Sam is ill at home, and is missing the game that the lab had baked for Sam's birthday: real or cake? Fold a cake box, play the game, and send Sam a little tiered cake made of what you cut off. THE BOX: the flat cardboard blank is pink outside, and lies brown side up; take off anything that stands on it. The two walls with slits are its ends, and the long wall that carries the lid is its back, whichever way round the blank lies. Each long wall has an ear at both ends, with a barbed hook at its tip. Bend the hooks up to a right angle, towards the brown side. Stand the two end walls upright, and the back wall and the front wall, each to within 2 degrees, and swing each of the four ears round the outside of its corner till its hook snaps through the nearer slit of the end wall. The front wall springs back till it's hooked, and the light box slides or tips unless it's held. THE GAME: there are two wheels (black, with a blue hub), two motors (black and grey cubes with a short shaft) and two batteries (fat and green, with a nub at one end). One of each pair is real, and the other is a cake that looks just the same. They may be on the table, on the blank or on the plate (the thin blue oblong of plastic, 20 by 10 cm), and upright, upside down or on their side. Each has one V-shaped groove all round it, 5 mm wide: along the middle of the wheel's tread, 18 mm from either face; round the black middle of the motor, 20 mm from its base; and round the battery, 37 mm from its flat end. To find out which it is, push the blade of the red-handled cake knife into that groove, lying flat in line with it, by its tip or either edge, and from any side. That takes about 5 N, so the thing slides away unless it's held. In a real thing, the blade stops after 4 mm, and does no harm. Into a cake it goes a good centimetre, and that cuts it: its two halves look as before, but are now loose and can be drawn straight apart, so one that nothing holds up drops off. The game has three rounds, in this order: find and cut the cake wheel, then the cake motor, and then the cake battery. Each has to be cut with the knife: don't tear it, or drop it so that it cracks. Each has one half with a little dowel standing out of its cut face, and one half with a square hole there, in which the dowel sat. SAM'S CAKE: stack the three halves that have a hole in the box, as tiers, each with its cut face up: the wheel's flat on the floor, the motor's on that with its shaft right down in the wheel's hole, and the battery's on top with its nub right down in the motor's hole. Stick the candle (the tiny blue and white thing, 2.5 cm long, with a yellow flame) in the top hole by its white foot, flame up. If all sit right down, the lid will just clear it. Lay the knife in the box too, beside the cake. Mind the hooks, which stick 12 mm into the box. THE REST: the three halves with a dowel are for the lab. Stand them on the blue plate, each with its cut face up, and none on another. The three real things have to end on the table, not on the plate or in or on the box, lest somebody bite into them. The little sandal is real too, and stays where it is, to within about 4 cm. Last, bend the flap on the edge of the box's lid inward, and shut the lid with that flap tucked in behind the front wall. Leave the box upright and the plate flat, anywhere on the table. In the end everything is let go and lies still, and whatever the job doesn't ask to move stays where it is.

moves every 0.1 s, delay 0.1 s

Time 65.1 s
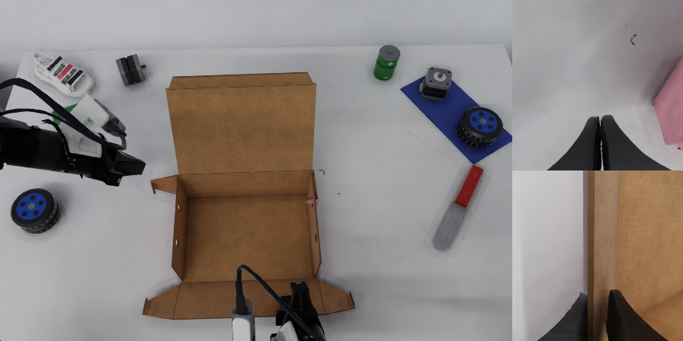C560 R509665289483569570497428570005 L449660342567571524563464431000

R500514491494499499500
R500515490493499499500
R500515490493499499500
R500510493494499499499
R499505497494499499499
R499501500494499499499
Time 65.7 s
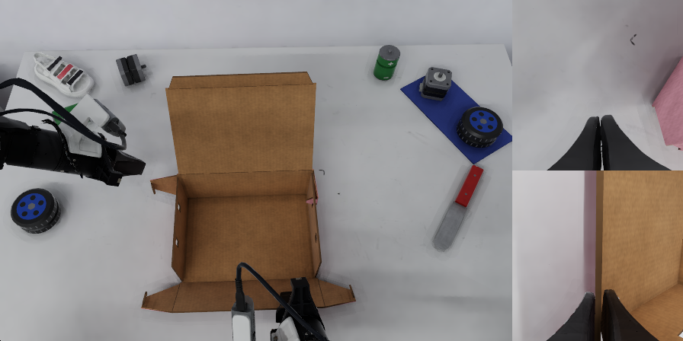C560 R509664289483568571497428569002 L449660342567571524563464431000

R499497503494500500499
R499496504490500499499
R499496505485499499499
R497495504482498499499
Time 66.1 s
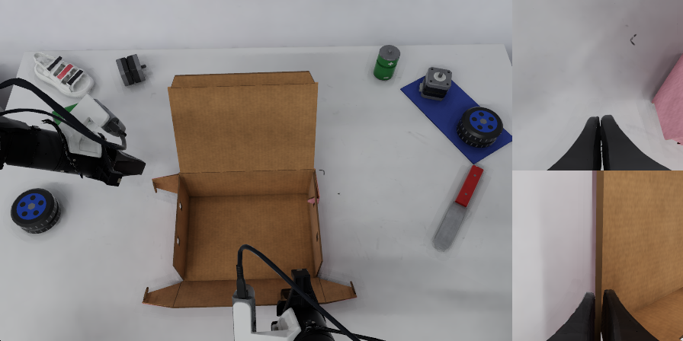C560 R510663291484574565498434575002 L449660342567571524563464431000

R496495504481497500499
R494496504480497500499
R493496504480497501499
R493497504480497501499
